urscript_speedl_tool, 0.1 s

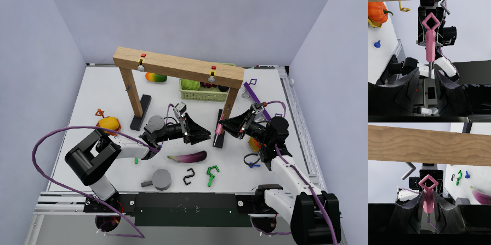R 156 716 423, -82 3 57, 7 100 4, 18. L 94 729 382, 98 -7 19, -6 -100 -4, 30. Camera 944, 1 86 51, 100 -1 0

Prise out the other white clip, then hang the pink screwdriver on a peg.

speedl(in_tool([0.000, 0.000, 0.000, 0.00, 0.00, 0.00]), a=5) # right
rq_move(255) # right
speedl(in_tool([-0.008, -0.008, -0.001, 0.00, 0.00, 0.00]), a=5) # left
rq_move(174) # left
